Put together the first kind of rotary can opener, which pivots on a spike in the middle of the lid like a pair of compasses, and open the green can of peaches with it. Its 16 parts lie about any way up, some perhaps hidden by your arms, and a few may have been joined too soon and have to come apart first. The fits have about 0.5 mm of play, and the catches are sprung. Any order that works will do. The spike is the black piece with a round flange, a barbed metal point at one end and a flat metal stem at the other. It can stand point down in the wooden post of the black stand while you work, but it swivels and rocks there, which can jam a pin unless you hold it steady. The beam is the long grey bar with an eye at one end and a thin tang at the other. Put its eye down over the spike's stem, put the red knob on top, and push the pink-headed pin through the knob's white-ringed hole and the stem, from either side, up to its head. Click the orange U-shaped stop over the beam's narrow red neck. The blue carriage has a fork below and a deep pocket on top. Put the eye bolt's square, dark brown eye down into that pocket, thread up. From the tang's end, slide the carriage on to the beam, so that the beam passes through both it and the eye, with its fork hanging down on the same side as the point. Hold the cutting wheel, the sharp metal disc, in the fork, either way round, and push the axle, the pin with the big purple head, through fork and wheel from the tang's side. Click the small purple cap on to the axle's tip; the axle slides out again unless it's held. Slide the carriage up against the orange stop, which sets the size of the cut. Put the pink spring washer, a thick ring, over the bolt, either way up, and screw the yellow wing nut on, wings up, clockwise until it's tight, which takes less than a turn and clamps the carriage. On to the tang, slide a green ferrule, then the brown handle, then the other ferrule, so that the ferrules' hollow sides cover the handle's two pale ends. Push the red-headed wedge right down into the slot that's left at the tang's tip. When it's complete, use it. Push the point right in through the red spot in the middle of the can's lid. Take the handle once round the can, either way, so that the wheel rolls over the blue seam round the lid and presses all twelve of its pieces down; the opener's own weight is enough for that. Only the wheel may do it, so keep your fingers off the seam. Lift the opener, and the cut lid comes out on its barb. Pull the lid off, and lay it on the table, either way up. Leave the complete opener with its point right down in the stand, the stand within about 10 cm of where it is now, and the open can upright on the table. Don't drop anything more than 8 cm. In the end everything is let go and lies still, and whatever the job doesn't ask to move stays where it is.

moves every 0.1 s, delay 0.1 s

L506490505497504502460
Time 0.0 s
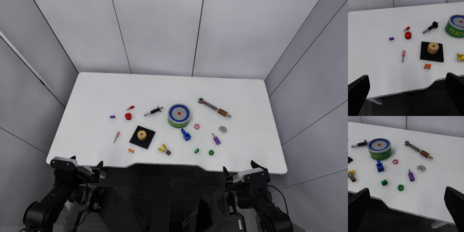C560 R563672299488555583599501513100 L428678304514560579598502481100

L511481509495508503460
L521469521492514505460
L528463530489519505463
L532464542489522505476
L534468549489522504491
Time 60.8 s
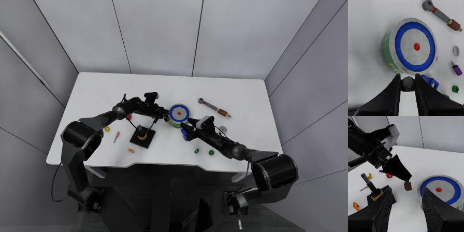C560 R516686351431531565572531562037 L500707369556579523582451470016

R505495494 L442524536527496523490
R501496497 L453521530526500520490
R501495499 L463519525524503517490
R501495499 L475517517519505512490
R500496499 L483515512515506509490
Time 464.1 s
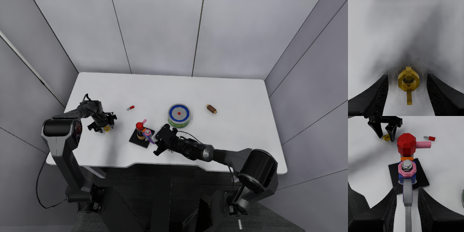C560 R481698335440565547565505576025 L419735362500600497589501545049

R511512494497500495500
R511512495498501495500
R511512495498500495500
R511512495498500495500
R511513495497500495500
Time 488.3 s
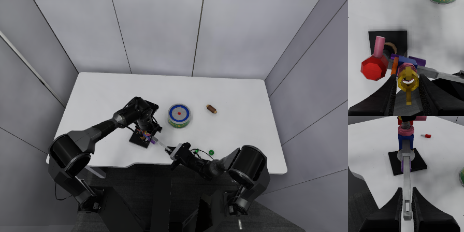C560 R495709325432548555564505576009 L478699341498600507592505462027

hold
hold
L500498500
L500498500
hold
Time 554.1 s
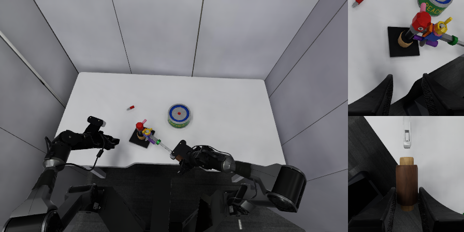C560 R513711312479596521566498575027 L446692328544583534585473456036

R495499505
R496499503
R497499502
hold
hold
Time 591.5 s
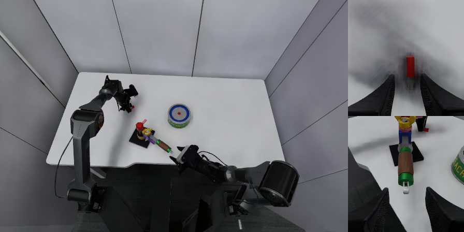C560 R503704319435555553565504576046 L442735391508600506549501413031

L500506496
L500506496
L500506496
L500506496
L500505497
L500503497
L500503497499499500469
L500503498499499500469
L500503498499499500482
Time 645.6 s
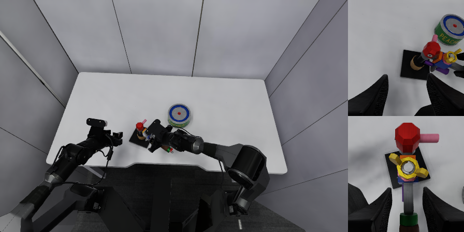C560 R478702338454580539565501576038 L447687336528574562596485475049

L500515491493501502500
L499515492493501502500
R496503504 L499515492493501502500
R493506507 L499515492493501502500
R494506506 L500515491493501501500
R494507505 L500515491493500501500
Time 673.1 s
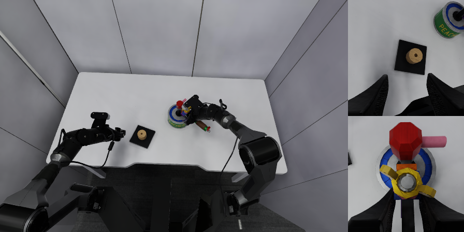C560 R520704370464583541576501565029 L449692339534583544594473479049

R502513494497499499490
R502513495497499498490
R502513495497500498490
R502513495497500498490
R503513495497500498490
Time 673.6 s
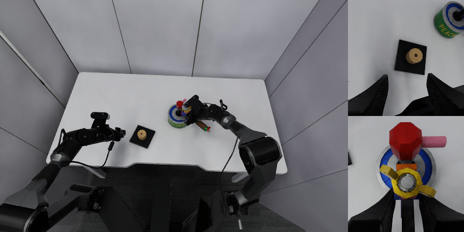C560 R520704370463583542576501565029 L449692339534583544594473479049

R503513495497500498490
R503513495497500498490
R503513495497500498490
R503513495497500498490
R503513495497500498490
R503513495497500498490
R503513495497500498490
R503511495497500498490
R503509495497500498490
R503507495497500498490
R502505496497499498490
R502505495497499498514
R501505495497499499512
R501505495497499499510
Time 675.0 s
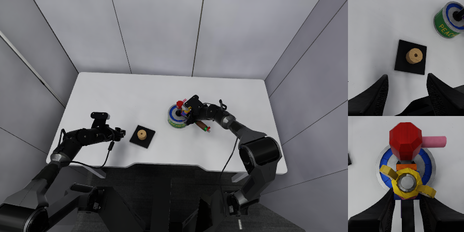C560 R520704370464583542576501564034 L449692339534583544594473479049

R501505495497499499500
R501506495497498499500
R501506495497499499500
R501506495497499499500
R501506495497499499500
R505498491497498499500
R509491487497498499500
R512486484496498498500
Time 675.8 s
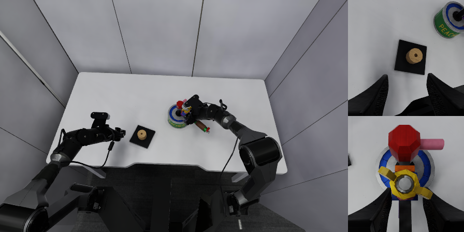C560 R520703370464583542577501564039 L449692339534583544594473479049

R513487481495498498500
R510496482494498498500
R506503486495498498500
R504508488494498498500
R503510489494498498500
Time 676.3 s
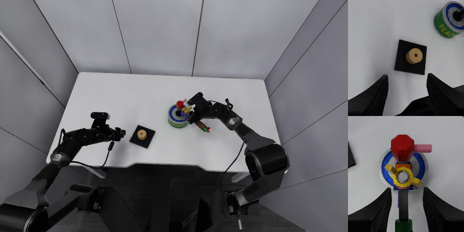C560 R523696368464582544577500564039 L449692339534583544594473479049

R503510489494498498500
R503509489495498498500
R503509489495498498500
R503509489495498499500
R503509489495498498500
R503510489495498498500
R503510489494499498500
R502510489494498498500
R502510489495498498500
R502510489495498498500
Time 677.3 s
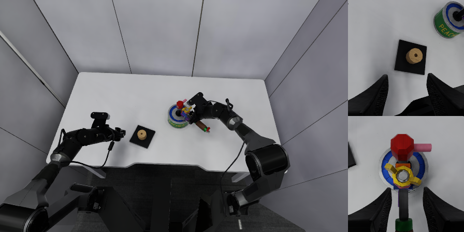C560 R523696368464582544577500564039 L449692339534583544594473479049

R502510489495498498500
R502510489495498498500
R502510489495498498500
R502510489495498498500
R502508490495498499500
R501506493496499499500
R501503496
R501502498
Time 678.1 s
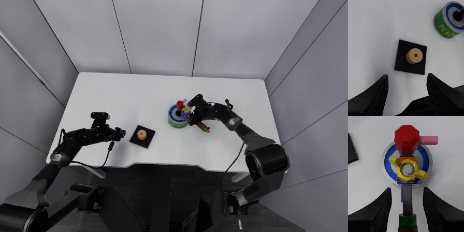C560 R524697366464584540576501565039 L449692339534583544594473479049

R501502499
hold
R500502499
R502490496499502501466
R503478492498504501466
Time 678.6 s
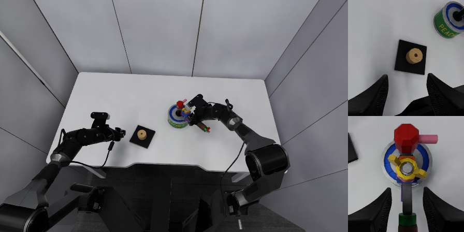C560 R524698366465585540576501565039 L449692339534583544594473479049

R508471485497511499480
R511468481496516497500
R512477481497520495500
R512488483499522494500
R507501485502521494500
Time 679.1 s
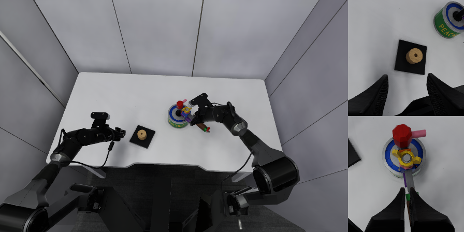C560 R527688359475587542587501549002 L449692339534583544594473479049

R503511486504520495500
R495519485507515498500
R489520486509512501500
R489514492508507503500
R491512492505504504500
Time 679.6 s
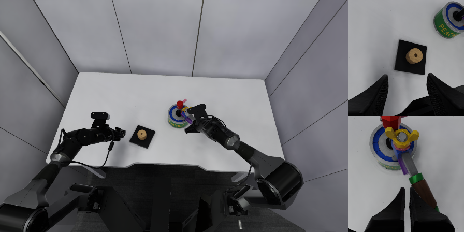C560 R528694352492586551596493527002 L449692339534583544594473479049

R493511491503502505500
R494512489502502505500
R494511490502502504500
R495508492502501503500
R496505495501500503500
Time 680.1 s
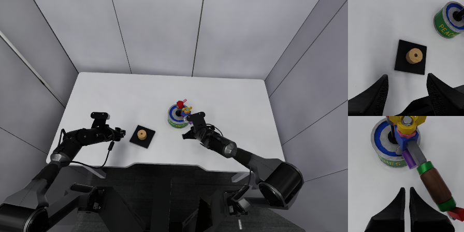C560 R526699348491584554597496522002 L449692339534583544594473479049

R499504497500501503500
R502503497500502502500
R504503497500502502500
R505503497500503502500
R504503498
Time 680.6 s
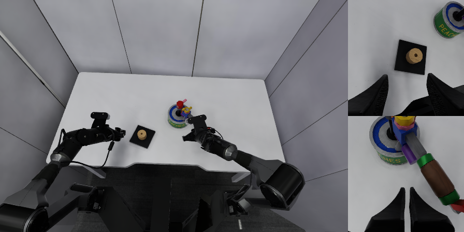C560 R527700347490583554598499519002 L449692339534583544594473479049

R502502499
hold
hold
hold
hold
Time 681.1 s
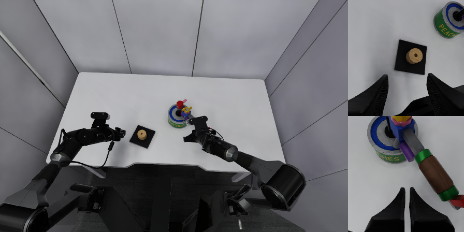C560 R528701346491583554598500518002 L449692339534583544594473479049

hold
hold
hold
hold
R503499505
R507498509
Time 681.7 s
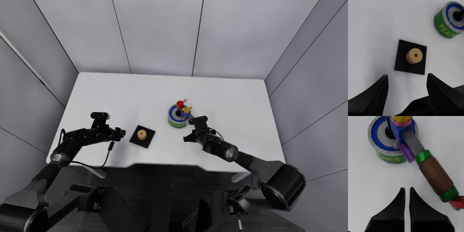C560 R528701346490583555598500518002 L449692339534583544594473479049

R511498511
R511498512
R511497512
R510497512
R511497514
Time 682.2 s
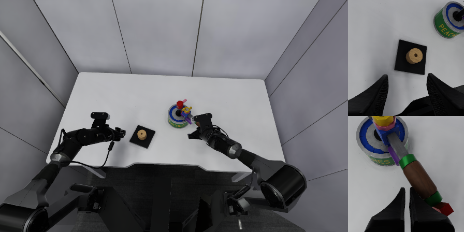C560 R534701350491584554598499517002 L449692339534583544594473479049

R511496516
R515496522
R517497526
R518498530 L502497506502505502500
R517498533 L505495513503510503500
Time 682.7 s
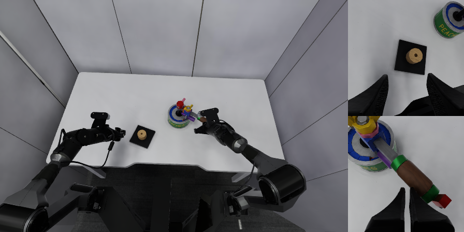C560 R541701357491584554599500517002 L449692339534583544594473478049

R514498535 L507492521505516505500
R512498536501500500500 L509491526505519505500
R510498538 L510491527506521506500
R508498538 L510491527506521506500
R505498538 L511491527506521506500
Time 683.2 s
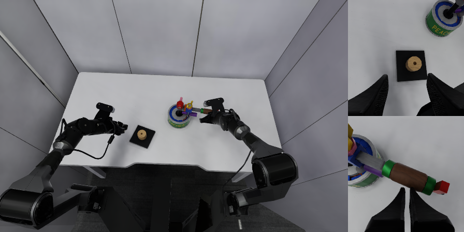C560 R548700370491583555599500517002 L452690346538582542588482456049

R503500537 L510491527505522506500
R500500536 L510491527505522506500
R498501536 L510492526505522506500
R494501535 L511492526505521506500
R492501535 L511492526506521506500
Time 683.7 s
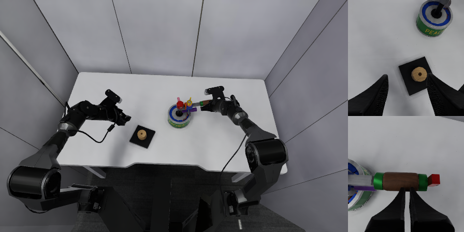C560 R549699386491583556598500517002 L455686355543582537572494431049

R489501534 L509493523505519505500
R486501534 L508495520504517505500
R483501533 L506498512502511503500
R481502531 L503500506500506501500
R476502529 L501502502
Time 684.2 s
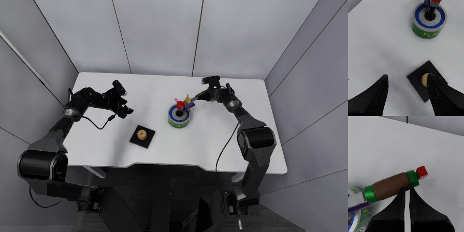C560 R547699400491583555599500517002 L457684363546583533556502417049

R474502527 L501502501
R471501525 L501501502
R470501523499499501500 L501501502
R468501520500499501500 L501502502
R466501518 L501502502
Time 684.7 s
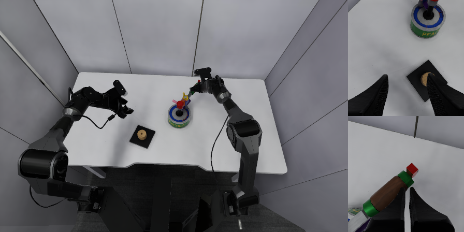C560 R536699413490583556599500517002 L458684362546583532554502416049

R464502514501499501500 L501502502
R462502511502498501500 L501502502
R461502507502497501500 L501502502
R459501505502496501500 L501502502
R458501500502495501500 L501501501
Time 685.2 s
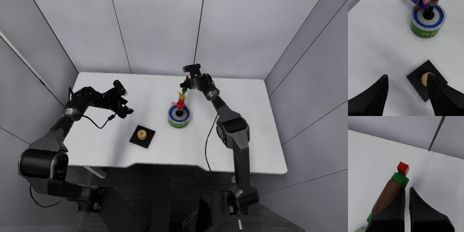C560 R523699419488580558598501519002 L458684363546583532554502416049

R458501497502493501500
R458501494502490500500
R458501493501488500500
R458500491501485501500
R457500488501482501500
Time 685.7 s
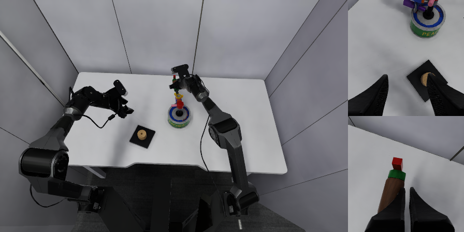C560 R508700419482578560596500529002 L458684363546583531554502416049

R457500485501479502500
R457500483502477502500
R458500480503474502500
R459500478503472503500
R461501475503470503500
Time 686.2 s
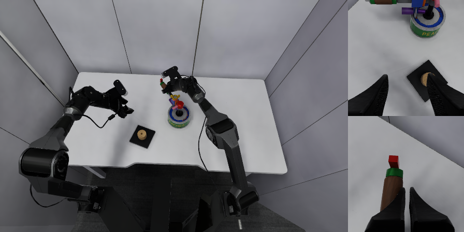C560 R493699413464576553583501556002 L458684363546583531554502416049

R463503471502469503500
R466504467500468501500
R469505464499468501500
R472503462499470500500
R475501462499471500500
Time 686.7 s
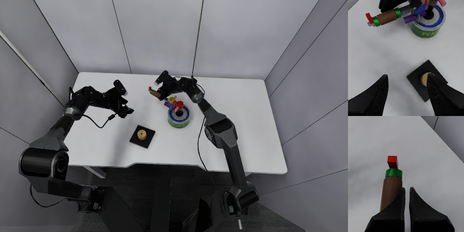C560 R481700402443574536554501584002 L458684363546583531554502416049

R480500465499476499500
R482500467498480499500
R484500469498484499500
R486501470498486499500
R488500471498489499500
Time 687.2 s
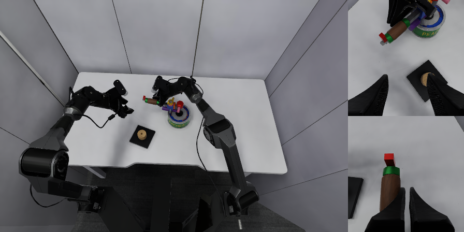C560 R476700391437575520531500595002 L458684363546583531554502416049

R490500471498490498500
R491498477498493499500
R493497484498495500500
R495497490499496501500
R496497492499497501500
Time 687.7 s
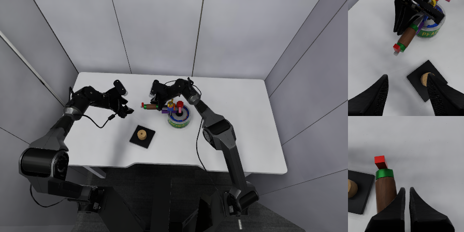C560 R474701385438577515524500597002 L458684363546583531554502416049

R496497493499497501500
R496497493499497501500
R496497493499497501500
R496497493499497501500
R496497493499497501500
R496497493498498501500
R496497494
